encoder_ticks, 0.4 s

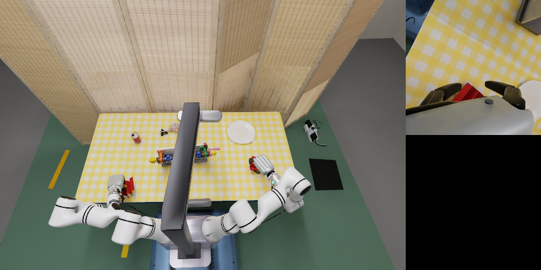R joints 34 -55 -30 -89 -87 91 11, 338 -368 193, 19 32 -93, 86 41 31, 36, tips -9 71 133, -6 129 141, -14 89 85, -32 88 81, -51 93 79. L joints -18 -59 -7 -124 34 66 48, 287 393 98, -1 -25 -97, 97 25 -8, 14, tips 12 77 132, 16 116 138, 20 86 84, 37 87 77, 56 94 73. Camera -163 -44 1365, 53 -3 -85, -5 -100 1
2432,1417,1709,1036,1060,3081,2168,36,-9,71,133,-6,129,141,-14,89,85,-32,88,81,-51,93,79,1842,1381,1966,636,2430,2797,2593,14,12,77,132,16,116,138,20,86,84,37,87,77,56,94,73

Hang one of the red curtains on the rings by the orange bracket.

2432,1417,1709,1036,1060,3081,2168,41,-9,72,133,-6,129,141,-14,89,85,-32,88,81,-51,93,79,1821,1427,1901,627,2363,2646,2448,0,12,76,132,16,116,138,20,86,84,37,87,77,56,94,73
